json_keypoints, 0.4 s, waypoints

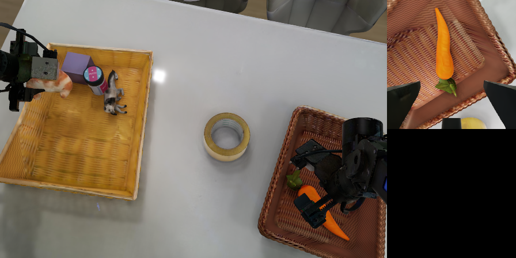R 294 -282 144, 0 0 -100, -60 80 0, 83. L 540 336 128, 27 -30 -91, 96 -2 29, 51. Camera 147 -26 895, 35 2 -94, 5 -100 0
{"right": {"points": [294.6, -282.1, 263.8, 325.2, -322.9, 143.6, 263.2, -240.6, 144.0]}, "left": {"points": [506.9, 372.1, 237.7, 573.9, 335.1, 138.6, 505.9, 336.7, 117.7]}}

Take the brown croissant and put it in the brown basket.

{"right": {"points": [325.1, -273.5, 266.7, 363.1, -262.7, 142.2, 303.0, -184.6, 173.5]}, "left": {"points": [486.2, 307.0, 233.9, 531.2, 240.2, 141.1, 480.0, 229.2, 139.0]}}
